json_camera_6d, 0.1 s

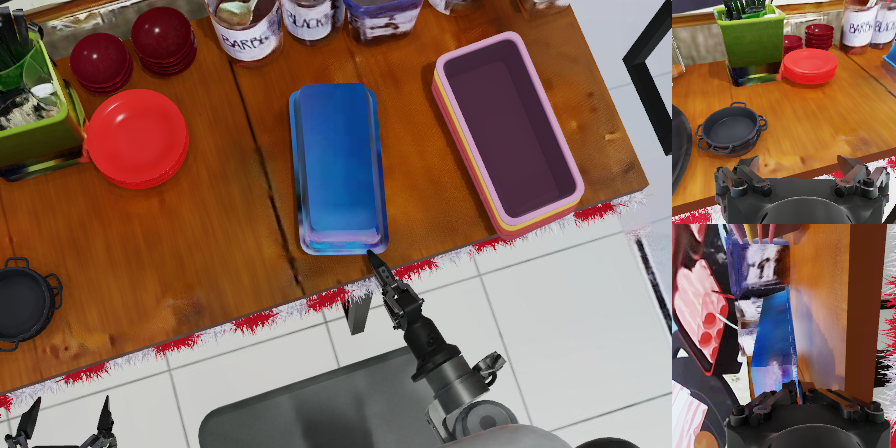R 52 47 1230, -51 -81 31, 0 36 93, 6. L -344 231 1096, -1 -64 77, 100 -2 0, 89. Camera 1248, 0 -26 -97
{"right": {"position": [0.052, 0.047, 1.230], "rotation": [0.863, -0.473, 0.179, 0.002, 0.356, 0.934], "gripper": 0.006}, "left": {"position": [-0.344, 0.231, 1.096], "rotation": [-0.014, -0.769, -0.639, 1.000, -0.019, 0.000], "gripper": 0.089}}

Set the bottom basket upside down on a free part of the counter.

{"right": {"position": [0.053, 0.046, 1.243], "rotation": [0.863, -0.474, 0.177, 0.002, 0.355, 0.935], "gripper": 0.000}, "left": {"position": [-0.344, 0.231, 1.096], "rotation": [-0.014, -0.769, -0.639, 1.000, -0.019, 0.000], "gripper": 0.089}}
